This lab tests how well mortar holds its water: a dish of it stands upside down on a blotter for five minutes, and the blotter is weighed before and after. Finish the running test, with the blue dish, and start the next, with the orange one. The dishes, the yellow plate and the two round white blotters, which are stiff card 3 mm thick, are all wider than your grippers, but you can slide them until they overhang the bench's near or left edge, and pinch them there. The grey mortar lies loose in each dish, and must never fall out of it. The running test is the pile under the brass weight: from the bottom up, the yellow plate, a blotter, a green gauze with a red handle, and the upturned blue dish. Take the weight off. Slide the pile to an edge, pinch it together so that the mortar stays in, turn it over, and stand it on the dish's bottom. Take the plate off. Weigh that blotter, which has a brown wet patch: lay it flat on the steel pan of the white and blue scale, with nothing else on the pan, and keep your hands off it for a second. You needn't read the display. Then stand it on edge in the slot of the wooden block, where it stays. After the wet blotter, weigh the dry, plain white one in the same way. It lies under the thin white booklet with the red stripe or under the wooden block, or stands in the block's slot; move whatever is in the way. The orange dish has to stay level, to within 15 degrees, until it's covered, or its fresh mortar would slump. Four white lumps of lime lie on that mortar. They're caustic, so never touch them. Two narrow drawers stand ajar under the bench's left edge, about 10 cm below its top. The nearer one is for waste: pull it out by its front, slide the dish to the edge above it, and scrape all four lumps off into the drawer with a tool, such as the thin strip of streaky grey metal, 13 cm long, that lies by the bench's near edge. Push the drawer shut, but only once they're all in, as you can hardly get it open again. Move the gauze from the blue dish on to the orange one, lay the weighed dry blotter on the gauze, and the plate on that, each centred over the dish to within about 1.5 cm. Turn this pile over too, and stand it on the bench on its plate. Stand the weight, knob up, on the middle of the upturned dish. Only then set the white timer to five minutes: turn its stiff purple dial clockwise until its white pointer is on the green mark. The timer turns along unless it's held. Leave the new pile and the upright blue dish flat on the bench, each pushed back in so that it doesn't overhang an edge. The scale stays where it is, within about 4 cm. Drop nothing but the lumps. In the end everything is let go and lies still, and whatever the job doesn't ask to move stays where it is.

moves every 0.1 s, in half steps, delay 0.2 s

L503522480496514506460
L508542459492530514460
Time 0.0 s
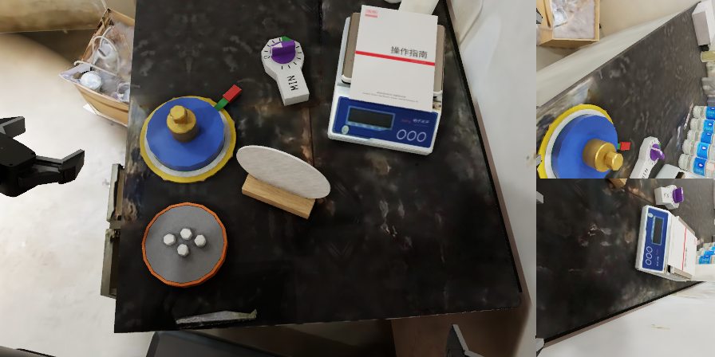C570 R577651253500558581600499500107e538617135 L425652320540559570586500449104e390637205

L506564440486538520460
L508570435484540521460
L507574433485542523460
L507572431485544523460
L508572429484544521460
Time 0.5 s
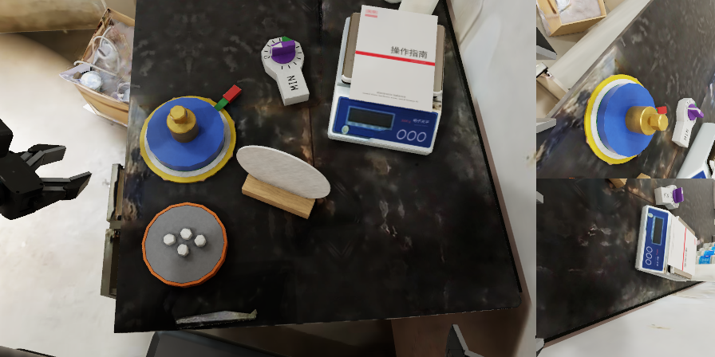C570 R577651253500558581600499500107e538617135 L428666307550573548563507423034e376626204

L508570431484542521473
L508570431484542521489
L509570433484542521500
L507568433484542521500
L507566433486542520500
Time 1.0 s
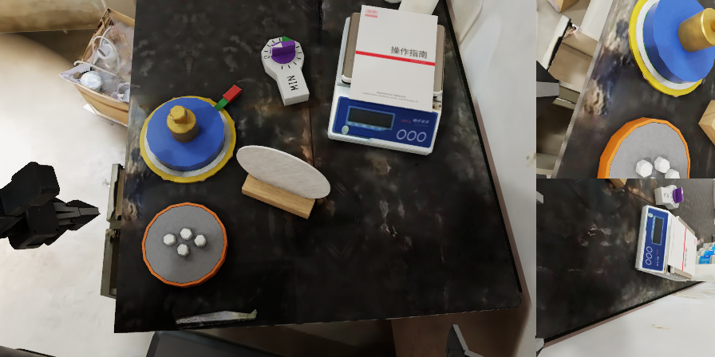C570 R577651253500558581600499500107e538617135 L430681293548585522532506406000e365614209

L507554444489536517500
L507542455490528512500
L503522480496514506500
L500508494
hold
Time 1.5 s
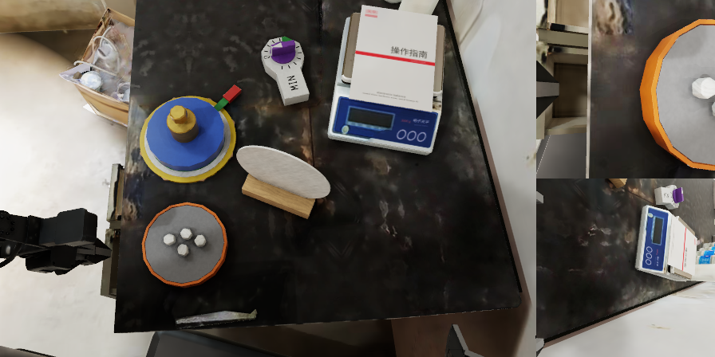C570 R577651253500558581600499500107e538617135 L431693281540592502505500400000e360609221

hold
L513528501
L526554501
L528552500
L524552502
L520560503
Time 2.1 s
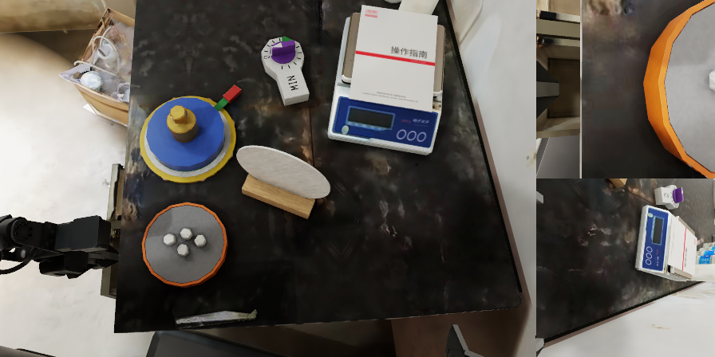C570 R577651253500558581600499500107e538617135 L435702281540592503505500400000e362613223

L498548501
L477530500
L451514501
L435506496
L428506495
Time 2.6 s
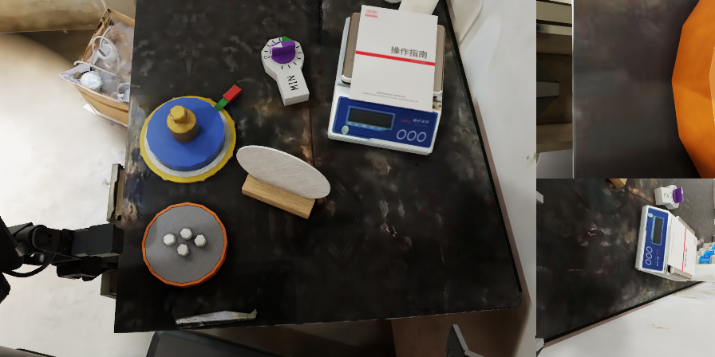C570 R577651253500558581600499500107e538617135 L433709281542591503505501400000e363615223

L438506495
L452506497
L469504497
L473504497
L475502496
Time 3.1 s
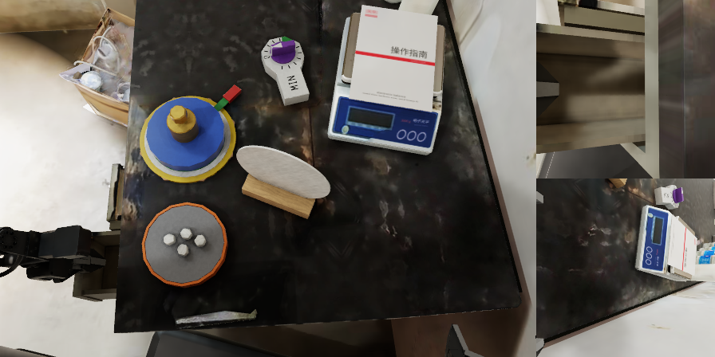C570 R577651253500558581600499500107e538617135 L421710281541591503505501400000e360609222

L473504497
L476504498
L480504499
L480504499
L480502499
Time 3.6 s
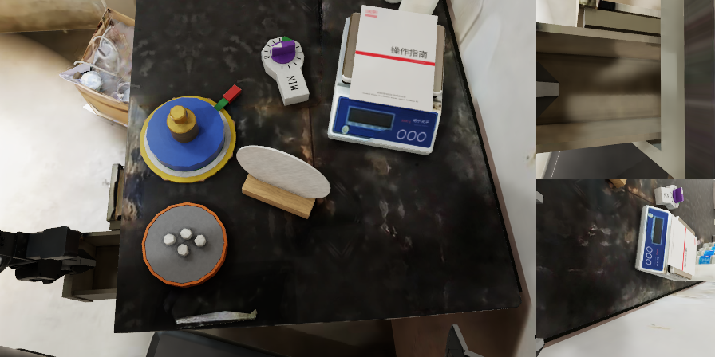C570 R577651253500558581600499500107e538617135 L417710280541591503505501400000e359607221

L480502499
L485502499
L491502499
L495502498
L496502500
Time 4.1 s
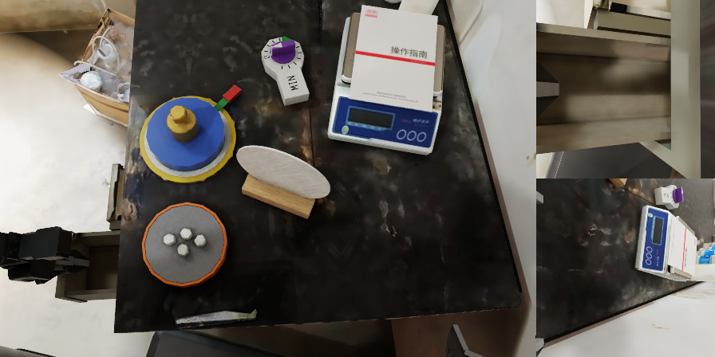C570 R577651253500558581600499500107e538617135 L414710280541591503505501400000e358605220

L496502500
L496502500
L496502500
L496502500
L497502499
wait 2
L506468500
L513436500
L530400502502496493500
L540382498502492489500
L544374497503486484500
L546372498504482482500
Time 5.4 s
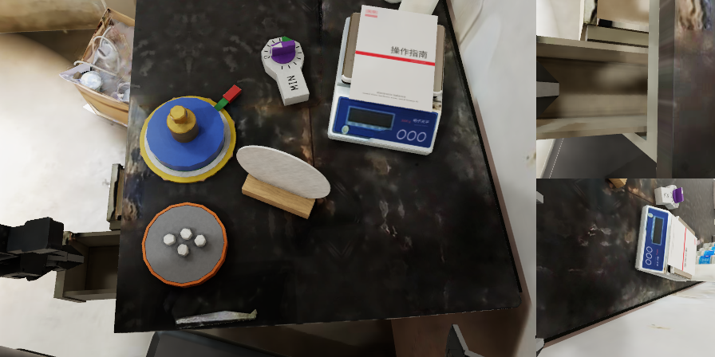C570 R577651253500558581600499500107e538617135 L418693280543590504509500400000e357601215

L556388501505484483500
L566402505505486485500
L590434512505490490540
L609458519505492492540
L628478517504498494540
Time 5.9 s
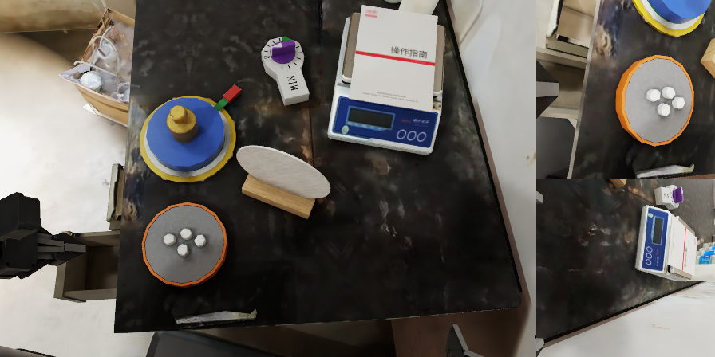C570 R577651253500558581600499500107e538617135 L436668280552584513525499403018e361606211

L635488520503500497540
L640492521503500497540
L643490524504500494539
L636488522504502494523
L621488521504502494510e609574588
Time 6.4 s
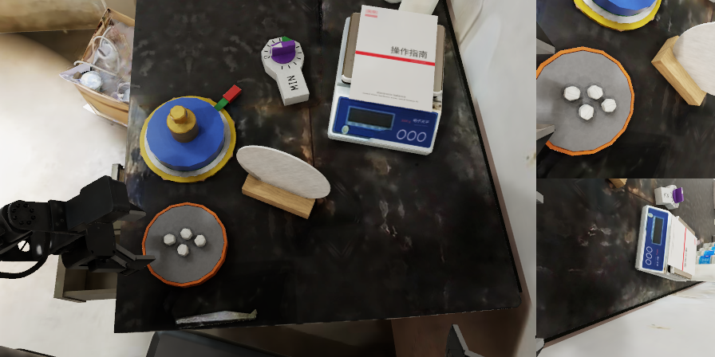C570 R577651253500558581600499500107e538617135 L463669284552584515529499404079e371623231

L594490517
L570492510
L536494506
L513494506e506496521
L504494505
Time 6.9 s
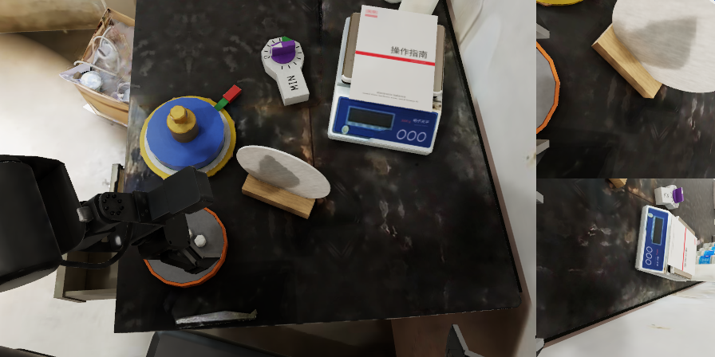C570 R577651253500558581600499500107e538617135 L483668287554582516528500404090e389636247

L502494506
L501496504
L501496502
L501496502
L501496502
L503496501
L503496501
L503496501
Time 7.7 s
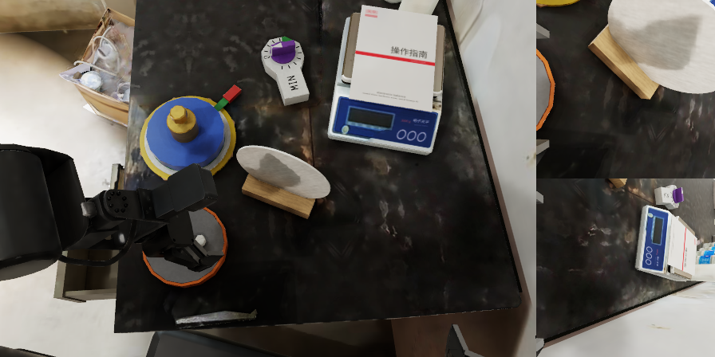C570 R577651253500558581600499500107e538617135 L484668288554582516529500404090e390636250

L503496501
L503496501
L503496501
L524512508
L546526515
L543542507
L529546504
L510550498e485488510
L502550499e477484508
L496532500
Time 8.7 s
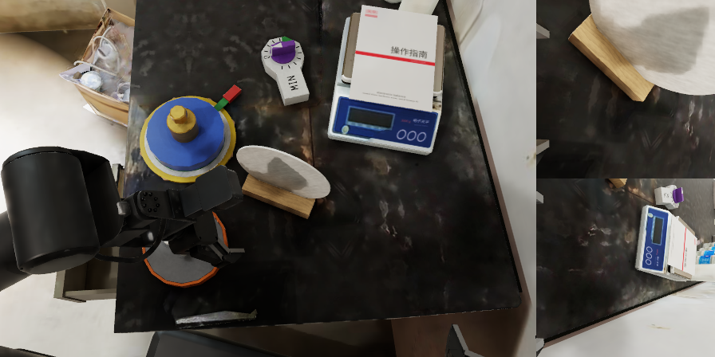C570 R577651253500558581600499500107e538617135 L491678290555582517529500404090e392636251

L499512496
L494500496
L485500495
L479502491
L479502489
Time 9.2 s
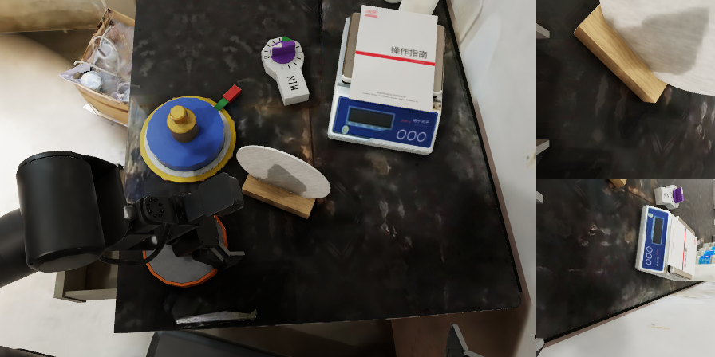C570 R577651253500558581600499500107e538617135 L489680290554582517529501404090e388634251

L469502486
L460504483e453468490
L457504482e449464489
L455506483
L455504483
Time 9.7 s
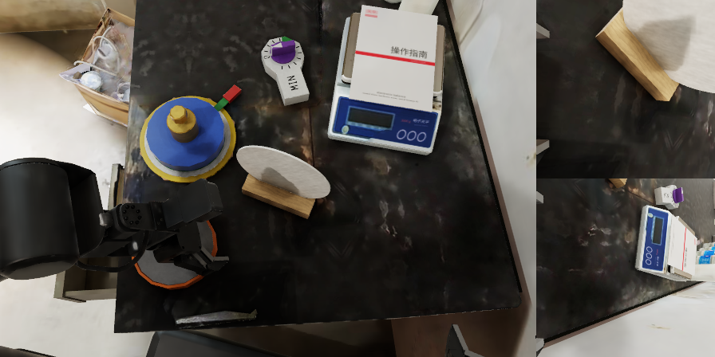C570 R577651253500558581600499500107e538617135 L481680287555582517529501404090e379627248

L454504481
L456506480
L456506478
L456506478
L456506480
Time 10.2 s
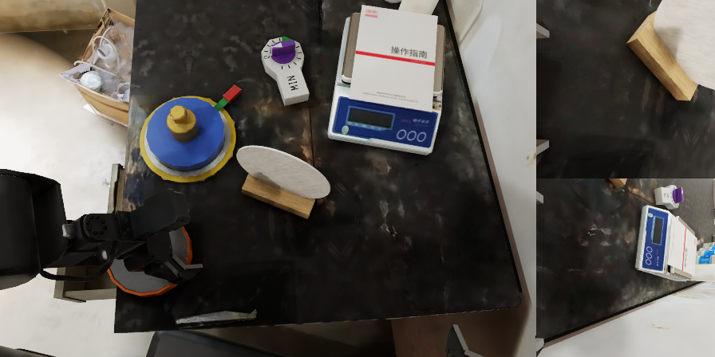C570 R577651253500558581600499500107e538617135 L472680284555582517529501404090e370619245

L474506486
L490506491
L498502494
L498502494
L499502496
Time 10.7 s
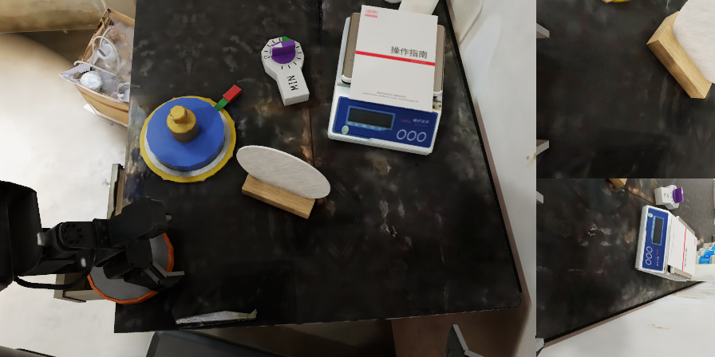C570 R577651253500558581600499500107e538617135 L466680282555582517529501404090e364613243

L500502496
L500502496
L499502496
L500502496
L500502496
L500502496
L500502496
L499502496
L508476499
L518450502
L523440511
L522446513
L515470482502502495460
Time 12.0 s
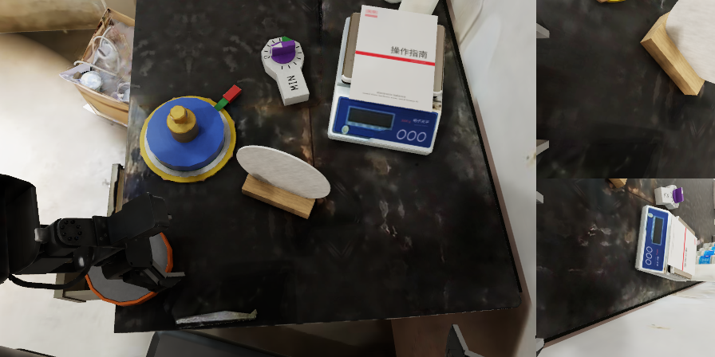C570 R577651253500558581600499500107e538617135 L468673282554583516528499404090e365613244

L513490455505508490460
L506510412501514487460
L506514389499518485477
L503516386498518488489
L504514401498516488500
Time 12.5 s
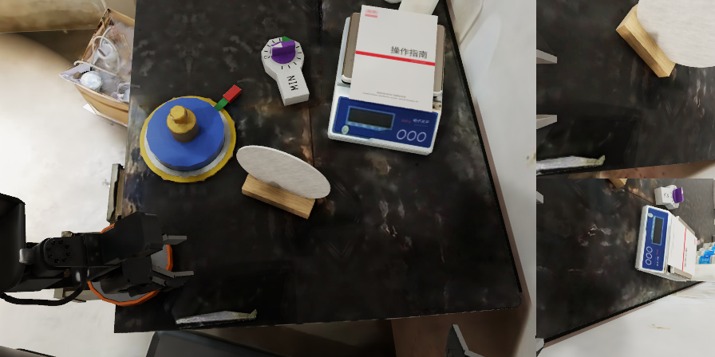C570 R577651253500558581600499500107e538617135 L472670270563576515521502402043e361608242

L501512423497510491500
L499510441496508495500
L499506468
L501504485
L500500494
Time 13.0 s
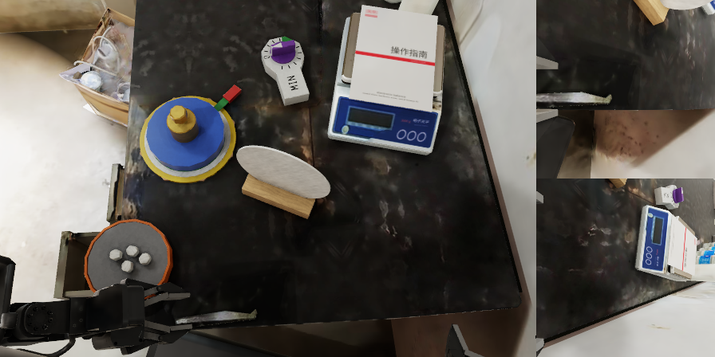C570 R577651253500558581600499500107e538617135 L473672255570571509512501401039e357599239

L500500496
L500500496
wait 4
L508512499
L515522501
L517522505
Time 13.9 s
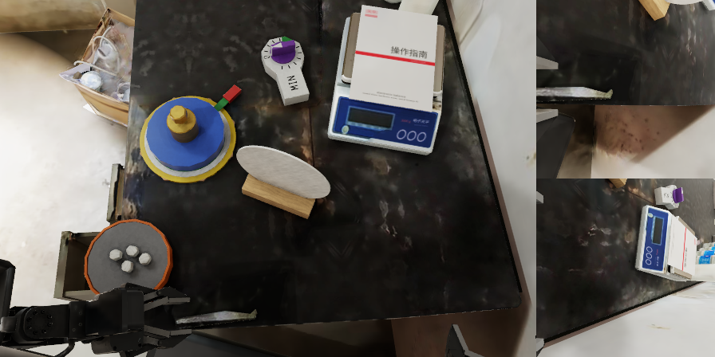C570 R577651253500558581600499500107e538617135 L474673254570571508512500401039e358602238

L514518503
L508512504
L503510503
L501512504
L503514501
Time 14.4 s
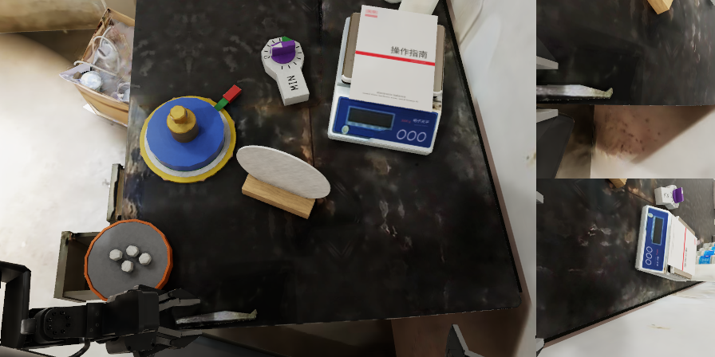C570 R577651253500558581600499500107e538617135 L476676254570571508512500401039e360608235

L503512501
L503512501
L501508502
L501504502
hold
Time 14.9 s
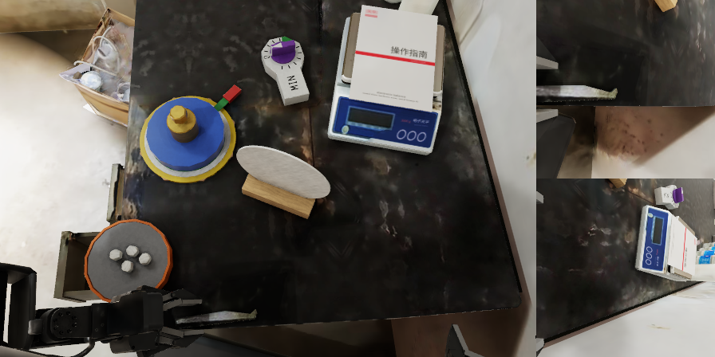C570 R577651253500558581600499500107e538617135 L476679254570571508512500401039e361610234

L501502502500500500461
L501502502500500500461
L497504503501500502473
L497504503501500502485
L497504503501500502485
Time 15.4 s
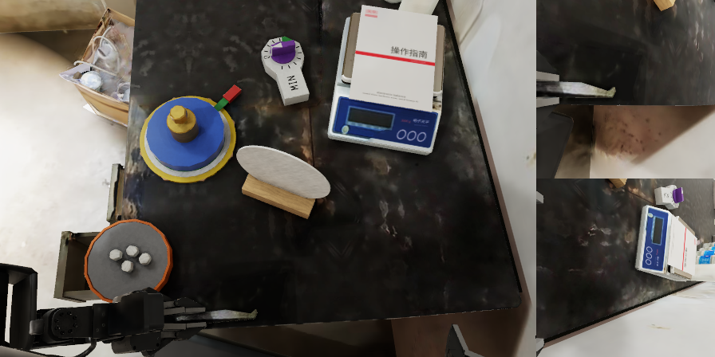C570 R577651253500558581600499500107e538617135 L477679254570571508512500401016e361609234

L497504503501500502485
L497504503
L497504503
L497504503
L496504501
L496504501
L496504501
L496504501
L496504501
L496504501
L496504501
L496504501
L496504501
L496502501
L496502501
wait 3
L498470501
L498436501
L494426502500488496490
L482440504500476496490
L462468501499462498490
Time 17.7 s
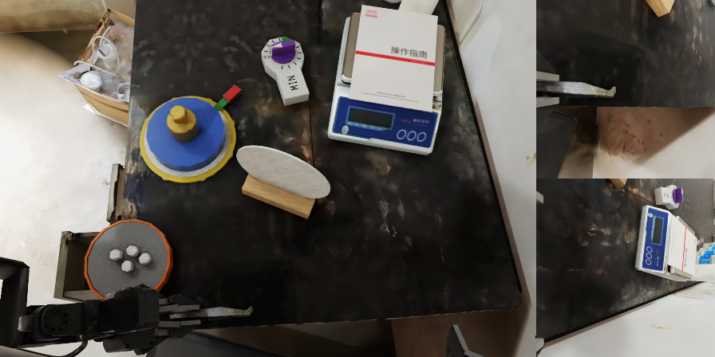C570 R577651253500558581600499500107e538617135 L475671256569572512516501401016e359603238

L452484503499454498490
L443498496496450500490
L443500496496450500490
L444500493495450498490
L444500493495448498490
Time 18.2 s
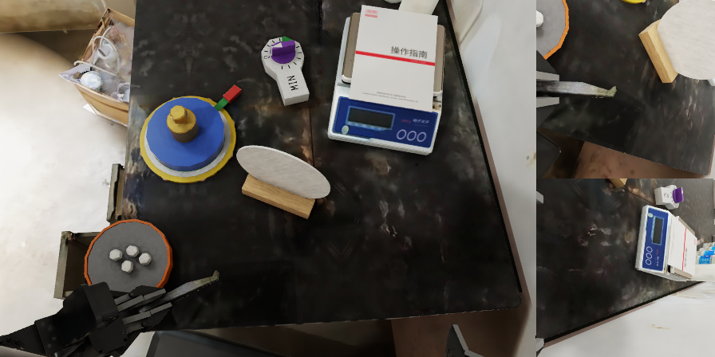C570 R577651253500558581600499500107e538617135 L462667260558571541556503417016e355588243

L451506495495454498490
L460510496495460498490
L478522498497478497490
L496532495497492497490
L502520499
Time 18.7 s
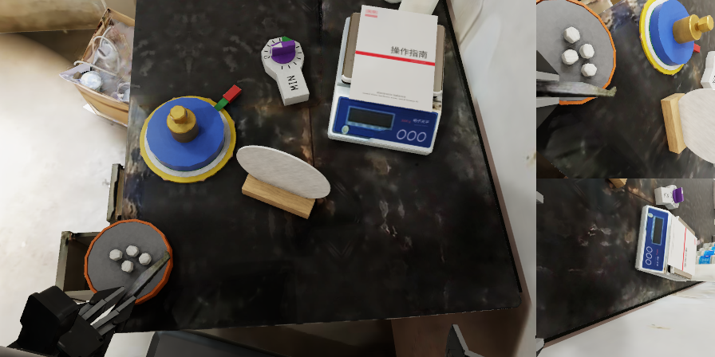C570 R577651253500558581600499500107e538617135 L450670260540571558581501442016e355588241

L505502502
L507494502
L507494502
L507494502
L507494502
L507494502
L506494500
L504496500
L504496500
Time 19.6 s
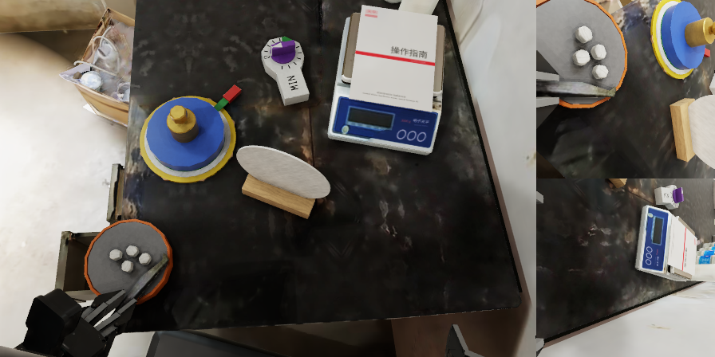C570 R577651253500558581600499500107e538617135 L449673259540572558582501443016e354591236

L503496501
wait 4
L489498504500492500490
L475500507500484500490
L468504505500482500490
L465504504498482501490
L465504504498482501490
L466504506498480501490
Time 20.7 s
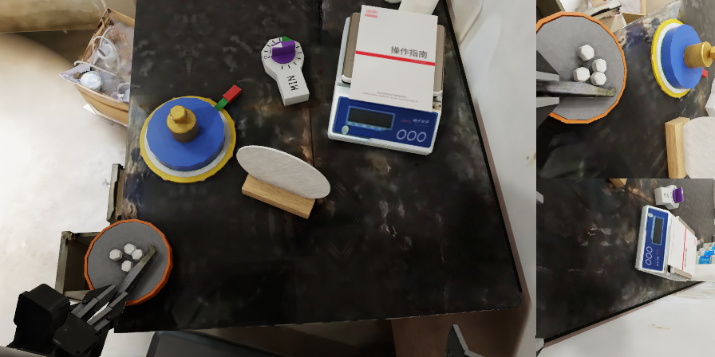C570 R577651253500558581600499500107e538617135 L444672262533571563589500454016e354590237

L465504504498480501490
L467502502500480500490
L465504498498480501490
L467504497498480501490
L466504495498478501490
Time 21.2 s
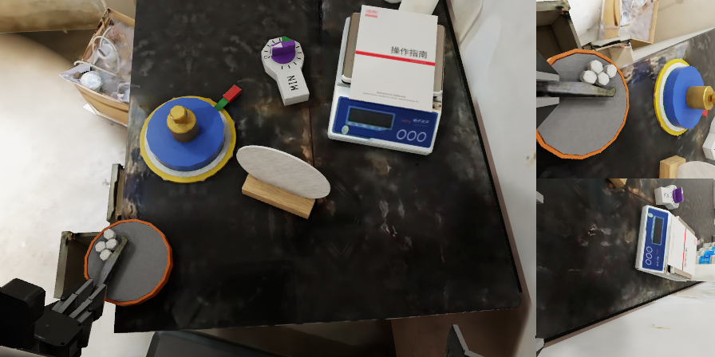C570 R577651253500558581600499500107e538617135 L436672264521571568596500470016e354589237

L464502494498478501490
L464502494500478500490
L466502494500478500490
L480504492498488501490
L494504496
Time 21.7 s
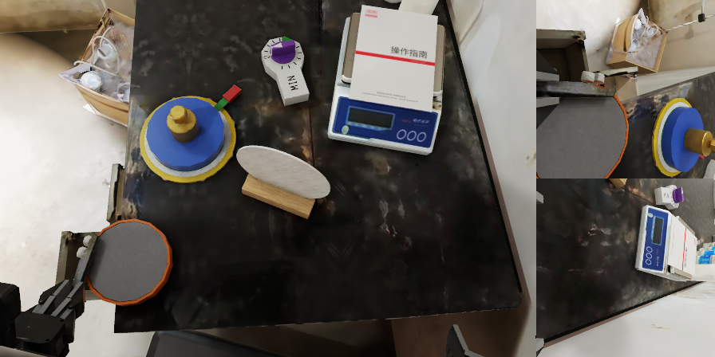C570 R577651253500558581600499500107e538617135 L427672264507571570599500490016e354590234

L499502496
hold
hold
hold
hold
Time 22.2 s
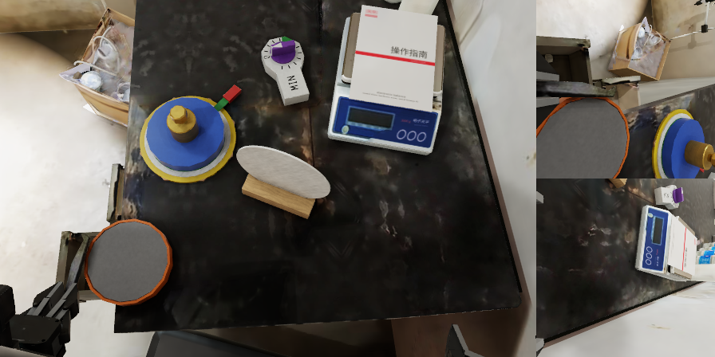C570 R577651253500558581600499500107e538617135 L426672263506571570600500491016e354590233

hold
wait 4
L520476501500504500490
L539452501500508500490
L559462499501528497490
L569486496502546499490
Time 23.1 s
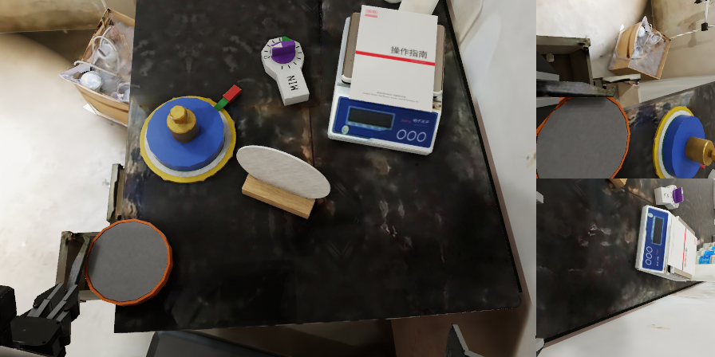C570 R577651253500558581600499500107e538617135 L430668262508572569599501488016e354589236

L568498494503554501490
L569496496502554499490
L568498498502554499490
L568496498502554499490
L568496498502552499490
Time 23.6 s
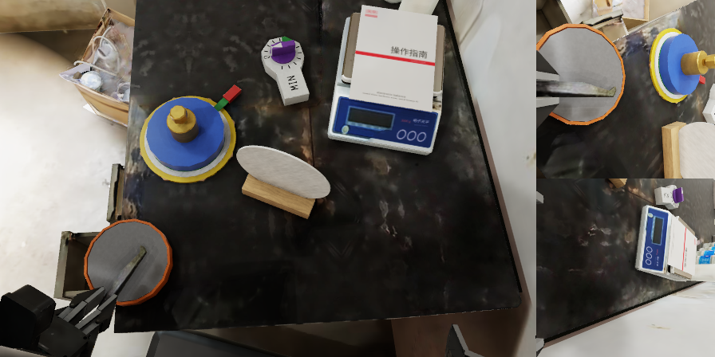C570 R577651253500558581600499500107e538617135 L449667259542572556580500440016e355586245

L570496498504552499490
L568494500504552499490
L569494502504552499490e493544447
L570492506505552496490
L569490508505550496490
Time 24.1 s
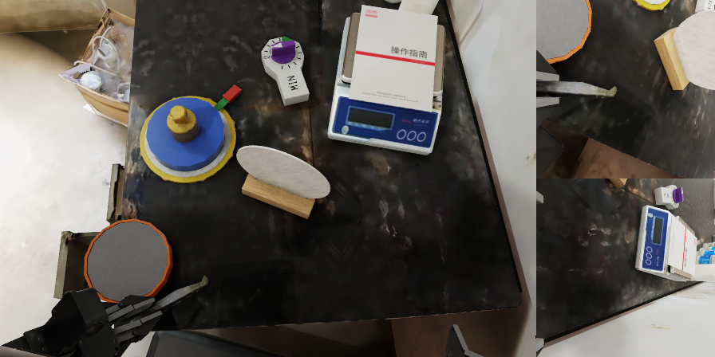C570 R577651253500558581600499500107e538617135 L464669255561573530545499411016e356590244

L559498510505542496490
L555504510503534497490
L530526506502518499490
L514534510
L503546501
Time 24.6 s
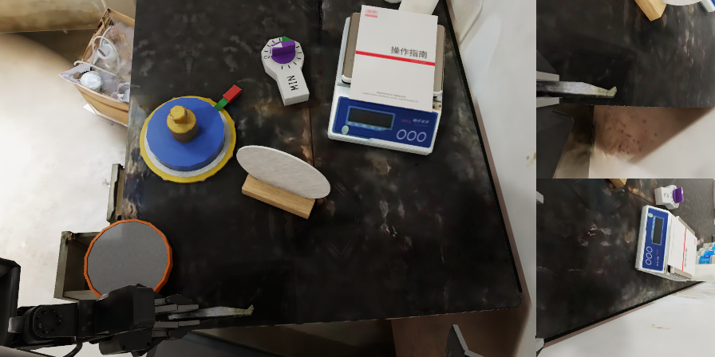C570 R577651253500558581600499500107e538617135 L477671255569571509512500401016e360607234

L503544501
L502526499
L503508501
L503498503501500497517
L501498504502500499517
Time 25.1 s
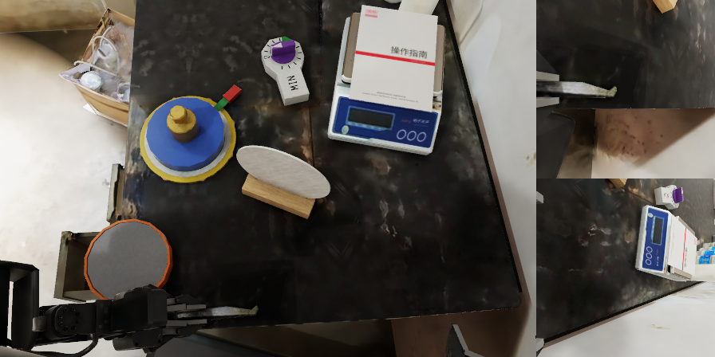C570 R577651253500558581600499500107e538617135 L477679255570571509512500401017e362611233

L500500500500500500514
hold
hold
hold
hold
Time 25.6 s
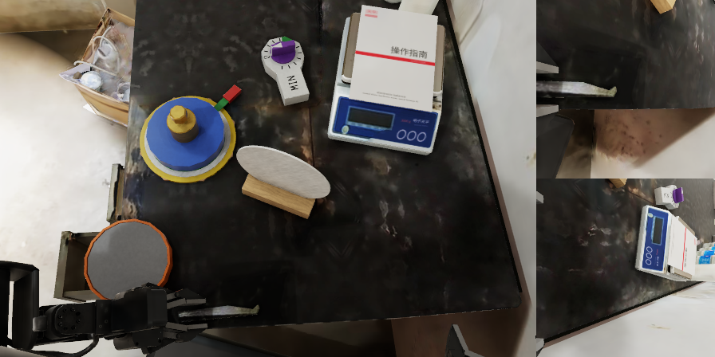C570 R577651253500558581600499500107e538617135 L477679255570571509512500401031e361606236

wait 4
L487464500
L477428500
L445424508503502503469
L417440512502504506469
L381482514500508513480
L352510516497510516500e577282615
L329524527499508520500e562344545
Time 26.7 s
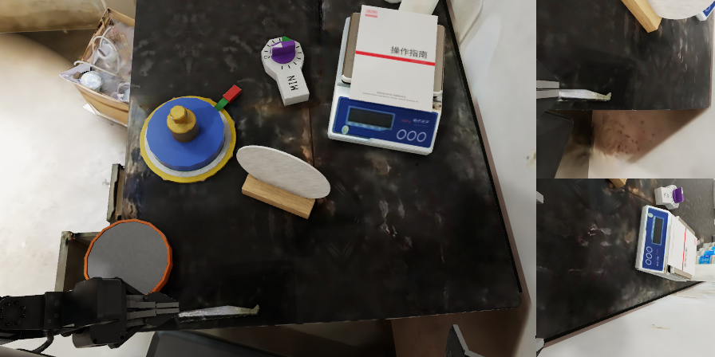C570 R577651253500558581600499500107e538617135 L461664257570571506510499400000e360572255

L336524529501504519500
L358532531499504515500
L369544538499504515500
L385566553502502516500
L400580558502500516500
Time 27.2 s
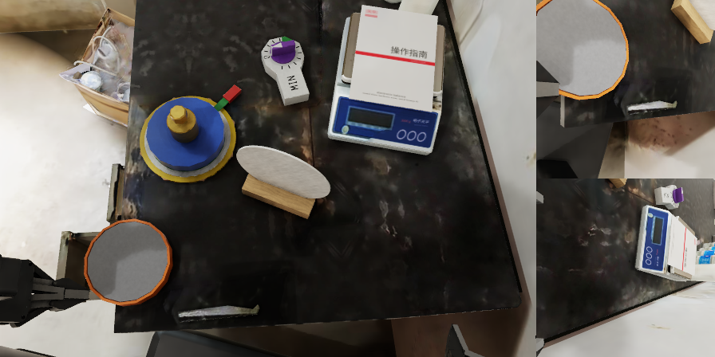C570 R577651253500558581600499500107e538617135 L425672265560580503505499400000e367552264

L417582558499500515500
L425578558499500513500
L443562547502500510500e475554477
L456546536503498508500e479544478
L480522520
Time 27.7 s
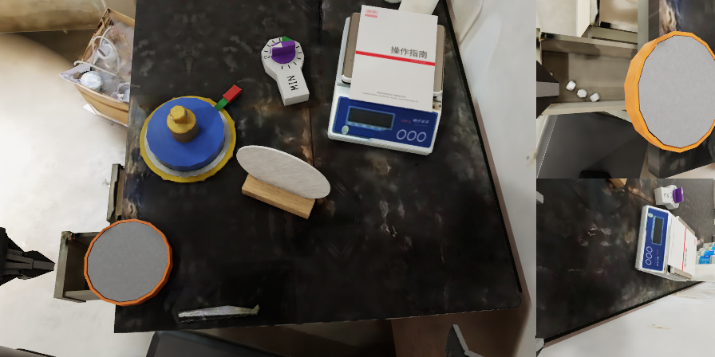C570 R577651253500558581600499500107e538617135 L406691277550586502505499400000e363561262

L493506511
hold
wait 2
L492512501501502485500
L481524501501502468500
L468534501501498463500
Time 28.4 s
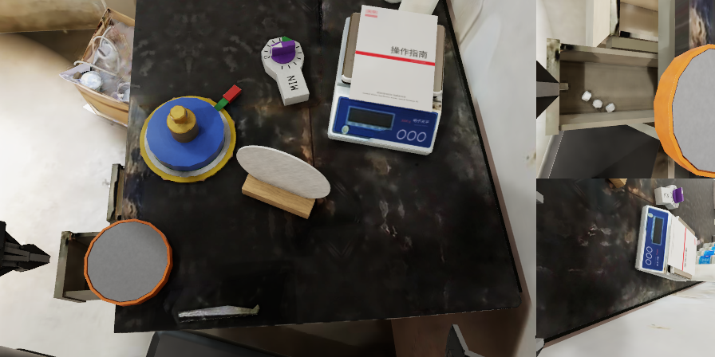C570 R577651253500558581600499500107e538617135 L405692279554584502504500400000e360570256

L468534501504496464500
L470534505504496464500
L471536509504496464500
L485552516505496479500
L498568518506496493500
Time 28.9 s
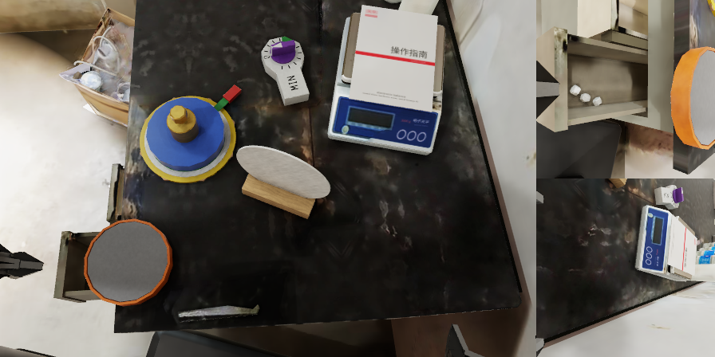C570 R577651253500558581600499500107e538617135 L398702277580560501503498400000e359601240

L505558519505496496500
L533534515
L561516516
L551502505
L554500497
